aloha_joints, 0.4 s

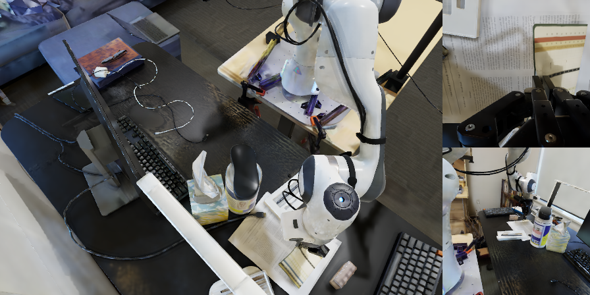R joints 27 39 7 -100 -7 140 39, 557 361 88, 0 0 -100, 3 100 0, 7. Camera 860 320 951, -40 -35 -85, -66 75 0
[0.467, 0.678, 0.117, -1.751, -0.114, 2.439, 0.689, 0.08]

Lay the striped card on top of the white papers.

[0.440, 0.726, 0.107, -1.792, -0.123, 2.523, 0.636, 0.00]
